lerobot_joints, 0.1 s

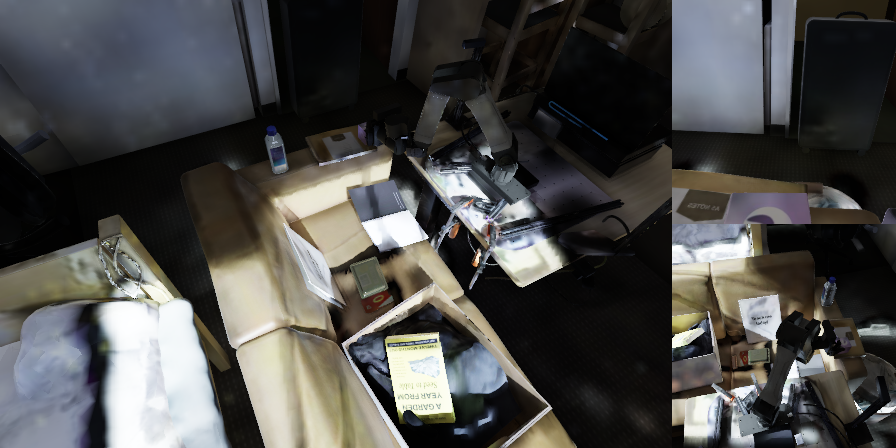R joints -46 129 44 71 45 10, 230 -406 -3, -3 -98 -17, -100 4 0, 44. Camera 853 442 877, -29 -51 -81, -87 49 0
{"j1.pos": -46.3, "j2.pos": 129.4, "j3.pos": 44.5, "j4.pos": 70.8, "j5.pos": 44.9, "j6.pos": 10.2, "grip.pos": 60}

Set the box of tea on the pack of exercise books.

{"j1.pos": -49.8, "j2.pos": 132.5, "j3.pos": 48.7, "j4.pos": 72.7, "j5.pos": 39.6, "j6.pos": 8.0, "grip.pos": 52}
